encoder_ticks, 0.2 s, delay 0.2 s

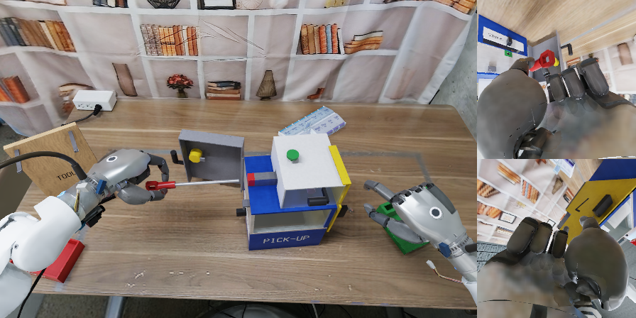R joints -99 -66 10 -117 -52 5 -41, 455 -216 226, 74 37 -56, -55 -15 -82, 32, tips -56 -136 238, -53 -176 237, -21 -135 138, -1 -137 134, 13 -143 127. L joints 84 61 -16 -124 17 -4 -12, 488 231 220, 19 -42 -89, 98 10 16, 14, tips -60 153 215, -60 177 215, -33 154 123, -15 157 118, 1 164 112. Camera 107 65 789, 63 0 -78, 0 -100 0
924,1292,2161,718,1459,2102,1582,32,-56,-136,238,-53,-176,237,-21,-135,138,-1,-137,134,13,-143,127,3003,2743,1870,641,2237,2007,1908,14,-60,153,215,-60,177,215,-33,154,123,-15,157,118,1,164,112

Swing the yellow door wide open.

914,1291,2148,745,1447,2124,1545,34,-56,-136,238,-53,-176,237,-21,-135,138,-1,-137,134,13,-143,127,3003,2742,1870,641,2238,2007,1908,0,-60,153,215,-60,177,215,-33,154,123,-15,157,118,1,164,112
